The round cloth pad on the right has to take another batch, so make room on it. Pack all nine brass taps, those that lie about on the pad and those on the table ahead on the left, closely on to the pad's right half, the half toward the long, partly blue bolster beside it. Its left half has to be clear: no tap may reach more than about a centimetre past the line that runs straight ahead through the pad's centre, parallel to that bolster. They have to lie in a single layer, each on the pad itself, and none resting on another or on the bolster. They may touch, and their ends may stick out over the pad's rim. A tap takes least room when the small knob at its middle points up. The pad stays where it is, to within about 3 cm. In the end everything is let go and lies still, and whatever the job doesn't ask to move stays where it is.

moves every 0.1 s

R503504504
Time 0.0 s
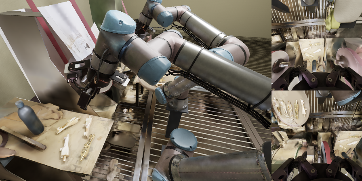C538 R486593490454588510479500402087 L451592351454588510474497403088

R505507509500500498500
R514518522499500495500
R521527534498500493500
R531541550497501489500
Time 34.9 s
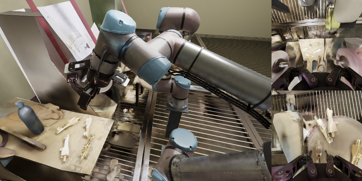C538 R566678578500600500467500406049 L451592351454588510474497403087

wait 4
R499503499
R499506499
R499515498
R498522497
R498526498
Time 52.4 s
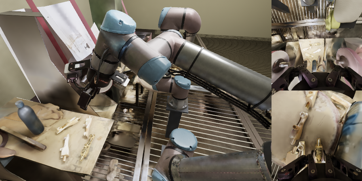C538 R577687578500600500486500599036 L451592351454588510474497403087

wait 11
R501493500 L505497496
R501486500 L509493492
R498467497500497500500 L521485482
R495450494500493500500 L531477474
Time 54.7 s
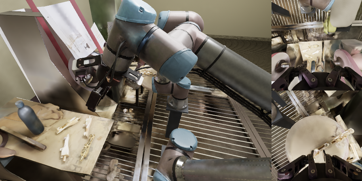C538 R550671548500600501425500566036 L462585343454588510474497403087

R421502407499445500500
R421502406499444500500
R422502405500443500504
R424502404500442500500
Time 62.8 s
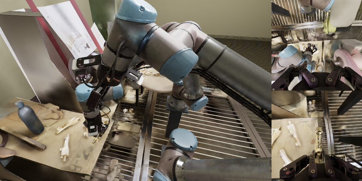C538 R445670372501600500595499468028 L462584342454588510474497403087

R553496604500520501490
R548497608500519501490
R545498610499518501490
R543498611499518501490
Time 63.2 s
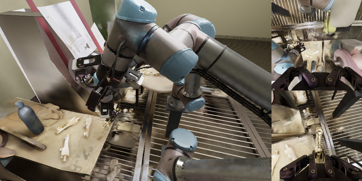C538 R457670398500600500588500453028 L462584342454588510474497403087

R542498611499517501490
R544498610499517500490
R545498610500517500490
R547499609500516500490
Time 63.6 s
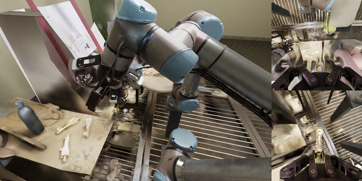C538 R467669425501600500581500441028 L462584342454588510474497403087

R550499608500516500490
R553499607500516501490
R555499606500517501490
R558499604500517501490
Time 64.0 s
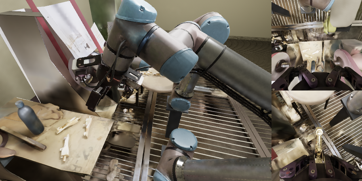C538 R479669451500600500572500430028 L462584342454588510474497403087

R560499603500517500490
R564499601500517500490
R566499600500516500490
R568499598500516500490
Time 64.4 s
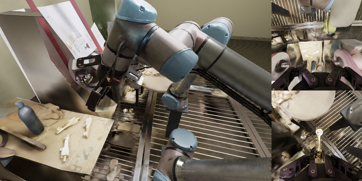C538 R493669476501600500561499421028 L462584342454588510474497403087

R570499597500516501490
R571499596500516501490
R572499596500517501490
R573499595500517500490
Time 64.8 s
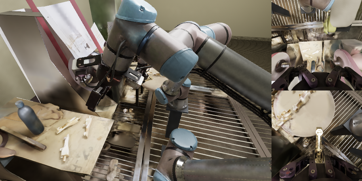C538 R509669499500600500550500413028 L462584342454588510474497403087

R573499595500517500490
R573499596500516500490
R573498598501516500490
R573497598501516500490
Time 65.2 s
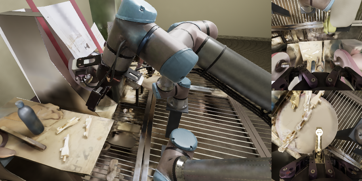C538 R526670522500600499537499407028 L462584342454588510474497403087

R573498598501516500490
R574498598501517500490
R574498598501517500490
R569502592501515500490
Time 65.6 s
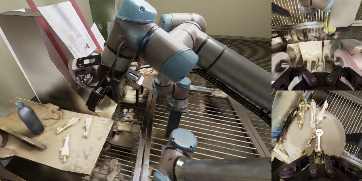C538 R543670545500600499524499403028 L462584342454588510474497403087

R563505585501513500490
R550509568501509501490
R538511552501506501490
R524508534501503501490
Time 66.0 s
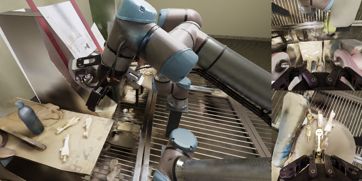C538 R556672562500600499516499401028 L462584342454588510474497403087

R514505521
R507502512
R504500507
R502498505
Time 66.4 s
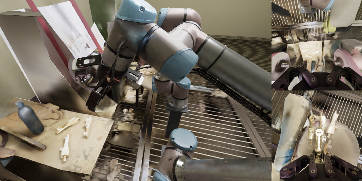C538 R558673566500600500515500401028 L462584342454588510474497403087

R501498503
R500498502
hold
hold
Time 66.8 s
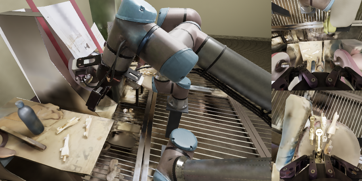C538 R558673567499600500515500401028 L462584342454588510474497403087

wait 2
R500503499
R499506499
R499515499
R499523498
R499532498
R499538498
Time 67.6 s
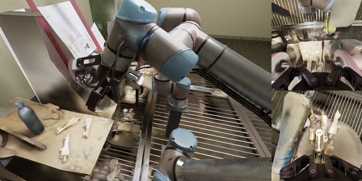C538 R558677567499600501515501401028 L462584342454588510474497403087

R500537498
R500533498
R500527498
R500521498
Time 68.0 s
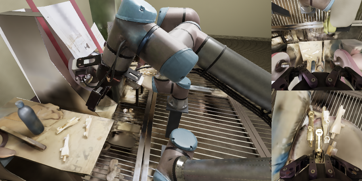C538 R558685567499600501515501401028 L462584342454588510474497403087

R500515499
R500510499
R500506499499500500514
R500504498499500500507
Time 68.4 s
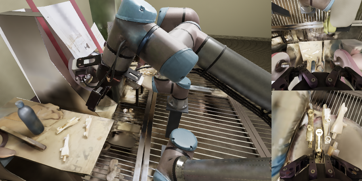C538 R558687567499600501515501401028 L462584343454588510474497403087

R500503498499500500507
R500502498499500499507
R500501499
hold
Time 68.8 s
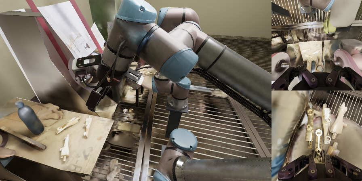C538 R558688566500600500515500401034 L462584343454588510474497403087

hold
hold
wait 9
R500493500
R500487500
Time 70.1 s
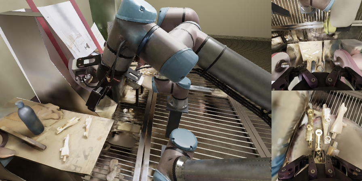C538 R558687566500600500515500401034 L462584343454588510474497403087

R500468499
R499450499
R484451478500493500500
R469456457500487500500
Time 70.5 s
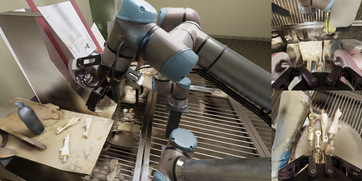C538 R557678565500600500516500401034 L462584343454588510474497403087

R452470435500482500500
R441483418500479500500
R435492409500477500500
R432498404500477500500
